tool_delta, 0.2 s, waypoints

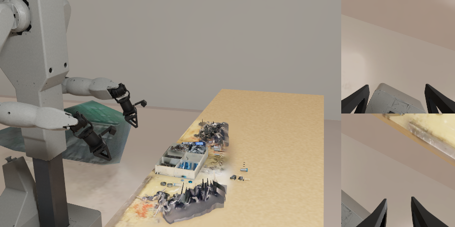R -271 765 1547, 55 82 15, 26 0 -96, 29. L -190 792 2009, 40 92 1, 7 -2 -100, 67. Base. Camera 874, 0 34 94, 100 0 0

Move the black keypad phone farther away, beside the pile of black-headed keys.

R501501499501500500501 L500500500499500499501 B519500500
